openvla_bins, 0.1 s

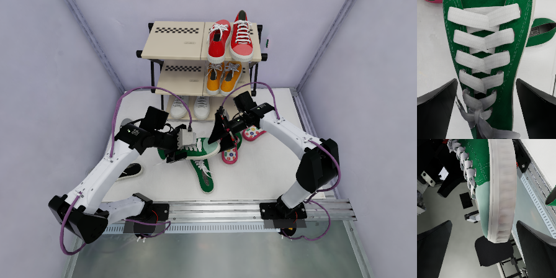R 23 23 681, -89 44 14, 35 44 83, 87. L -102 43 718, 68 22 70, 7 93 -36, 77. Camera 849, -1 -50 -86

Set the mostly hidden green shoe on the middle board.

128 128 128 128 127 128 138 128 128 128 128 128 128 106
